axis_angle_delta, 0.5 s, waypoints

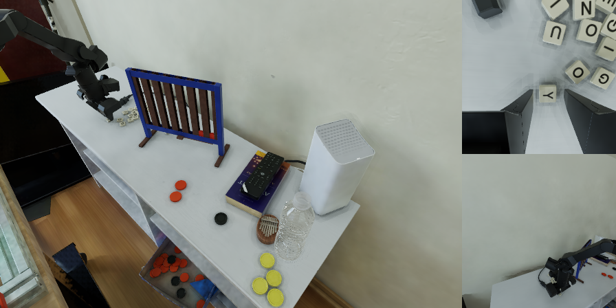R 418 275 21, 11 -1 -99, 8 -100 1, 32. Camera 192 -578 567, 50 51 -70, 70 -71 -1

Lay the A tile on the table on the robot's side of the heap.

position: 0.1 0.1 -0.8; rotation: 0.03 -0.05 1.00 0.7; gripper: 3.1
